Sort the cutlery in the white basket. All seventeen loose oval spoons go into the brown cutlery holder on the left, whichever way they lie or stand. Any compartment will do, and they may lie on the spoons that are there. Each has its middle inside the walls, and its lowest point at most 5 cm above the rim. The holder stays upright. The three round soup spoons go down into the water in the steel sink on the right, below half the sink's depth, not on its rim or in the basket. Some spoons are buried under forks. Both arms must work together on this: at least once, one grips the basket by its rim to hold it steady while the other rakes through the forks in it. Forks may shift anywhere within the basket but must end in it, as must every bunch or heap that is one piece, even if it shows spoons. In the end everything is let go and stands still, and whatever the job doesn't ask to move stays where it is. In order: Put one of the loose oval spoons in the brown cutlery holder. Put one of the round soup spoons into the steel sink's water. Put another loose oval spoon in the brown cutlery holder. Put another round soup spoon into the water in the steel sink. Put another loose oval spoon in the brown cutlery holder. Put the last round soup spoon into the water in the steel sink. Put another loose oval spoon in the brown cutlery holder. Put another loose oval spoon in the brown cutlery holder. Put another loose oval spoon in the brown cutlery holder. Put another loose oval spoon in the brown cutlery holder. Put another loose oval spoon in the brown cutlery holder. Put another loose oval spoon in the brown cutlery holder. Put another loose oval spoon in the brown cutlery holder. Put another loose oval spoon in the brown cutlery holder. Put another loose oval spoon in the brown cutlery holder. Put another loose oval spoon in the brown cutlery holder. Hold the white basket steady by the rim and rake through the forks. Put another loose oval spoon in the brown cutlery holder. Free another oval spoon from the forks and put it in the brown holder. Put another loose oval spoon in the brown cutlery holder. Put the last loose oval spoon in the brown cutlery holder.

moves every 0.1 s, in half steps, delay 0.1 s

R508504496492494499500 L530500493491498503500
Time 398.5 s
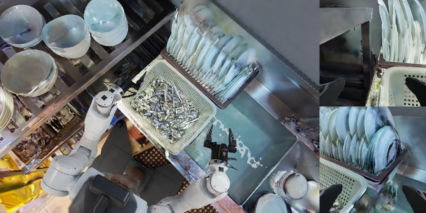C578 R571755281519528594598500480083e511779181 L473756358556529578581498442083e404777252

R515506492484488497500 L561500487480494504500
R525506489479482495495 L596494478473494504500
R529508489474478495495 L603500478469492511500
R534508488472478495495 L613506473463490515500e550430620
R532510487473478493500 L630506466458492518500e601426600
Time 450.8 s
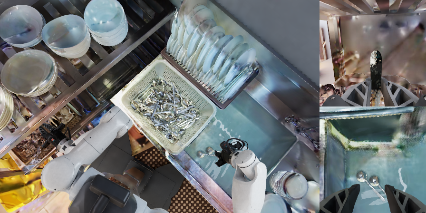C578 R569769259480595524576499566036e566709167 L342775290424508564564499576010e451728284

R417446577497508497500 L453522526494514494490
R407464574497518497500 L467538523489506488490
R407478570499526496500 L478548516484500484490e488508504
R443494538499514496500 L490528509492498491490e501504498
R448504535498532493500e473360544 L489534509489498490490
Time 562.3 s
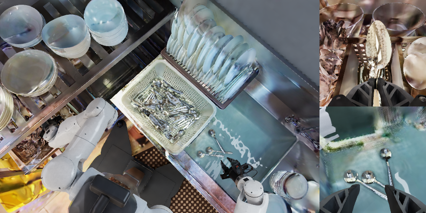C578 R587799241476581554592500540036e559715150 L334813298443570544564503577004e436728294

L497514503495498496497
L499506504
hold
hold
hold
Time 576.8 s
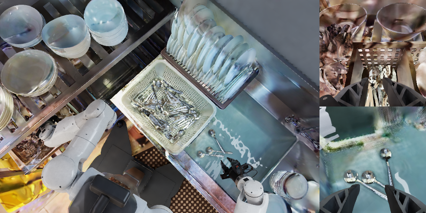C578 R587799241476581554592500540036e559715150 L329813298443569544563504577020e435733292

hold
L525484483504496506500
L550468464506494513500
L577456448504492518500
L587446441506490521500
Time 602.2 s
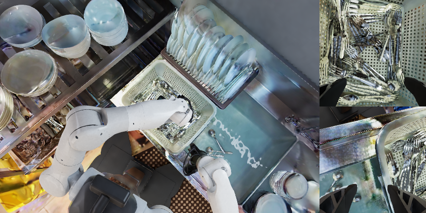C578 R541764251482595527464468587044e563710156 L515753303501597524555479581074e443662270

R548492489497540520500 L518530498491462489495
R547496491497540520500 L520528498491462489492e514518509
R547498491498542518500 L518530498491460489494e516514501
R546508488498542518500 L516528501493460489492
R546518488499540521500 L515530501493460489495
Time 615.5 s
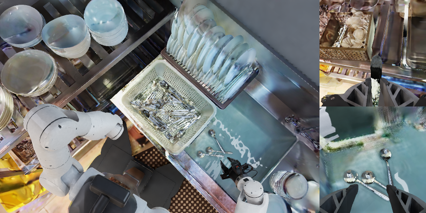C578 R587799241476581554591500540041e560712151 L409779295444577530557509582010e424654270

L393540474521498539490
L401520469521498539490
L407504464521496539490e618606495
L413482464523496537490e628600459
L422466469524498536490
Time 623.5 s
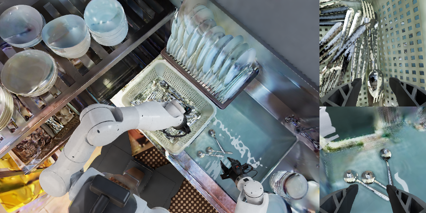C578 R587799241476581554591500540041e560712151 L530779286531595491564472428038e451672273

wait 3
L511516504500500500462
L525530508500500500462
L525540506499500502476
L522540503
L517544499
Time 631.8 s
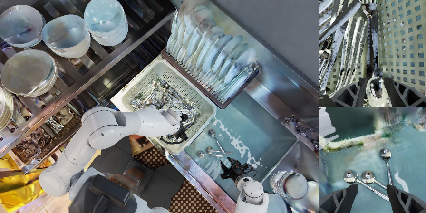C578 R587799241476581554591500540041e560712151 L525784279531595491565472429031e451669271

L489468502500500500508
L493490502
hold
hold
hold
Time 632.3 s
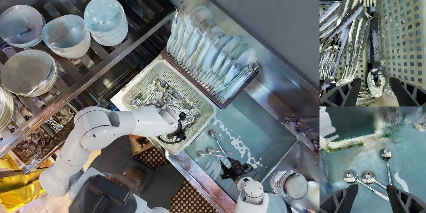C578 R587799241476581554591500540041e560712151 L523779279531595491565472430039e449667270

hold
L520512517503500499473
L538524532503500499474
L546530539503498497485
L547528541
L547528541
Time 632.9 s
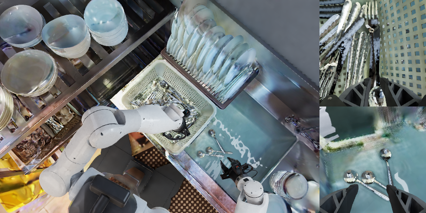C578 R587799241476581554591500540041e560712151 L530784284532595492565472429014e453673272

L549528542503498497500
L544536532
L538546519
L525540508
L516526503
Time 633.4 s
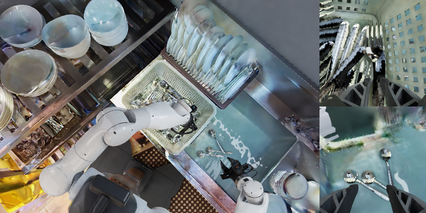C578 R587799241476581554591500540041e560712151 L540793291533594494566472430014e459686274

L508514501
L504512499
L503506503503500499486
L501504503503500499486
hold
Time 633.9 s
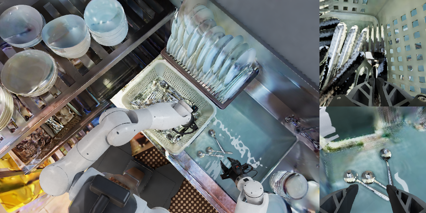C578 R587799241476581554591500540041e560712151 L542796292534594494566472430000e461689274

hold
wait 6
L491486497
L480474491
L472480482
L467494472
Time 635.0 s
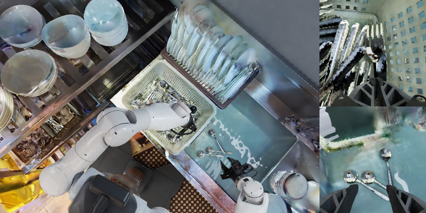C578 R587799241476581554591500540041e560712151 L538793291534594496565473429000e459684274

L463502466
L463500466
L463500466
L465500467
L482508479
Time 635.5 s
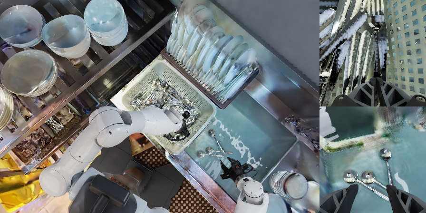C578 R587799241476581554591500540041e560712151 L529793283534594495565473429000e456677273

L499518491
L507518498
L506514500
L504506501
hold
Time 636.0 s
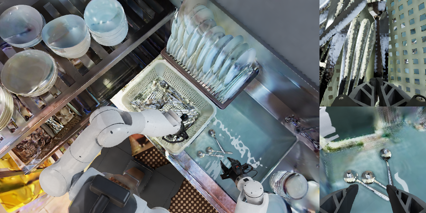C578 R587799241476581554591500540041e560712151 L529796282534594495565473429000e456678273

L497504501
L494504506
L490504509
L490504509
L490504509
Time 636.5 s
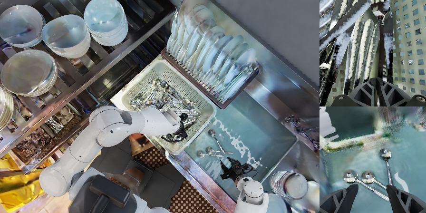C578 R587799241476581554591500540041e560712151 L528797283534594495565473429000e456678273

L490502509e502498494
L492498506e503494492
L495496503
L489476501
L482458502
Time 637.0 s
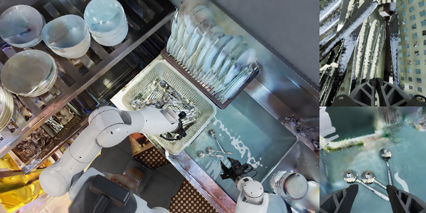C578 R587799241476581554591500540041e560712151 L526796284533594495565473429000e455675272

L487440489497500501523
L491434470494502504523
L496436467494502504533
L496446475497502503519
L498472487497500501510
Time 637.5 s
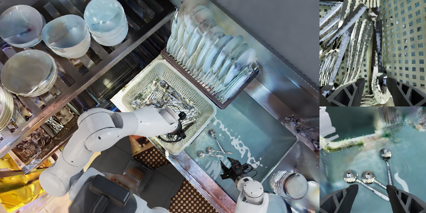C578 R587799241476581554591500540041e560712151 L524781280531595492565473429038e450667269

L499490496
hold
hold
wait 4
L518516498500500500460
L534532499500500500460
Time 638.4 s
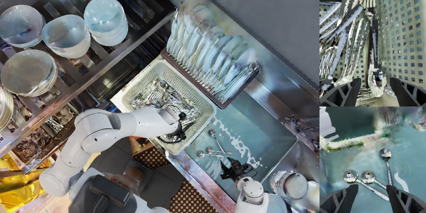C578 R587799241476581554591500540041e560712151 L524780279531595491566472430025e450667268

L540542499500502500475
L537544502501500498495
L530548499e521548518
L522552499e518550521
L518540496
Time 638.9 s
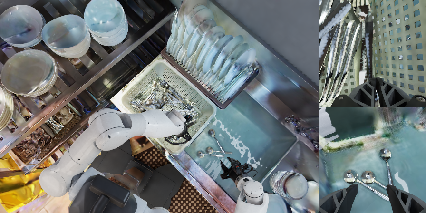C578 R587799241476581554591500540041e560712151 L532792278531595491565472430000e457676270

L513528500
L508516503
L504510501
L499504508
L494504513
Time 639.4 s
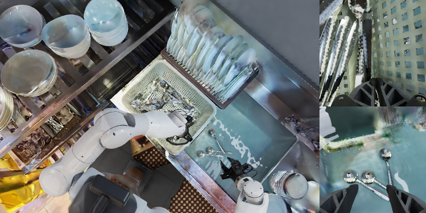C578 R587799241476581554591500540041e560712151 L533796278531595491565472429000e458681272

L489502515
L486502516
L484502516
L486500516
L490498509
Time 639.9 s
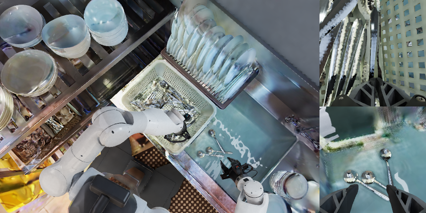C578 R587799241476581554591500540041e560712151 L531796281531595491565472430000e457679273

L496498505
L492476506
L485456508
L473440504502500501523
L459440497500500500523
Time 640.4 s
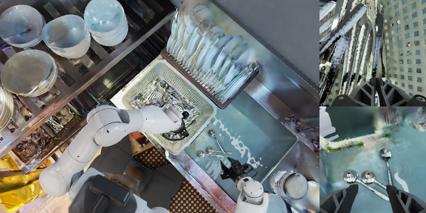C578 R587799241476581554591500540041e560712151 L528790283531595492565472429003e453675273

L461446497500500500533
L465454497500502500519
L483474494500502500510
L494492500e499490489
hold
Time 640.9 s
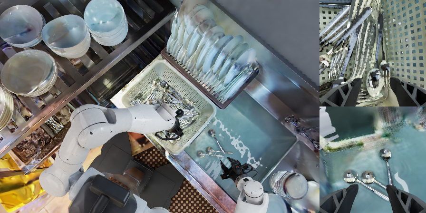C578 R587799241476581554591500540041e560712151 L521779282531595491565472429039e446665271

hold
hold
hold
L511522498504506506472
L522540497507512511472
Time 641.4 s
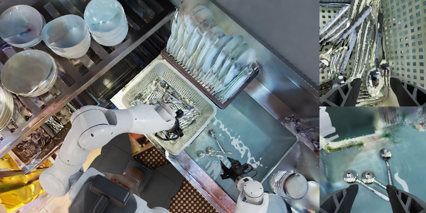C578 R587799241476581554591500540041e560712151 L521781282529595492564474428028e448666270

L530546498509514511484
L532544505511514510500
L527548501508510507500
L523550501503504503500
L514538503e514538513
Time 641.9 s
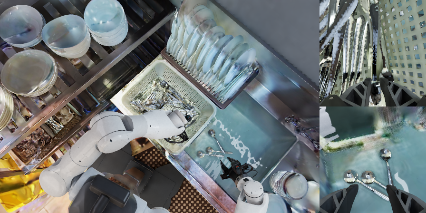C578 R587799241476581554591500540041e560712151 L526792281521598495559484421012e458675268

L509526503
L508514501
L505510504
L505504504502500501488
L503502503502500501488
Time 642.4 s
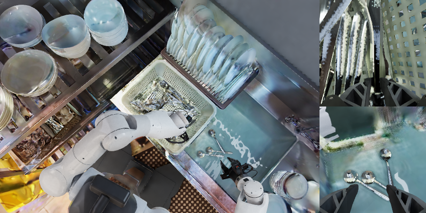C578 R587799241476581554591500540041e560712151 L528797281520598496559484421010e460680270

L502500501501500498490
L502502501501500498491
L500502500500500500491
hold
hold
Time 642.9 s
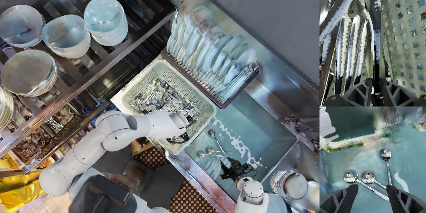C578 R587799241476581554591500540041e560712151 L528797281520598496559485420009e460681270

hold
hold
L500502500500500500514
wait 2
L502498501500500500492
L502498501500500500491
L502498501500500500494
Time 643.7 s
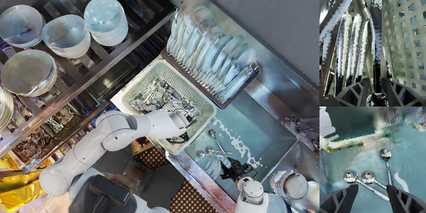C578 R587799241476581554591500540041e560712151 L528798281520598496559485420013e460680270

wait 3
L502494501
L500488500
L497476501
L493468502
L502460513501500498508
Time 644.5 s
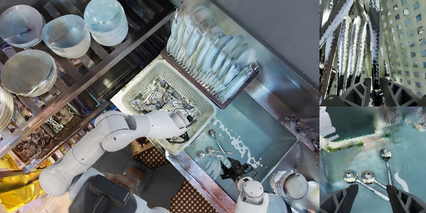C578 R587799241476581554591500540041e560712151 L528795281520598496559485420013e459679269

L510456520500500500508
L519450525500500500513
L525448527501500498509
L521454524501500496510
L516462520501500498506e490498511
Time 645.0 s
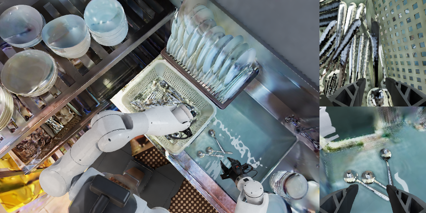C578 R587799241476581554591500540041e560712151 L531783286520598495558484420030e457676269

L509480511e492502512
L504494506
hold
hold
hold
L517508518501498496479
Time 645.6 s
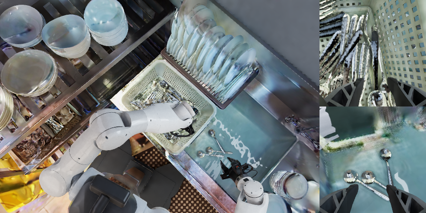C578 R587799241476581554591500540041e560712151 L532780288520598496558484420033e457677271

L535518533503498492479
L543522542505498491488
L543522540505498491500
L542522539503498491500
L541524541503500491500
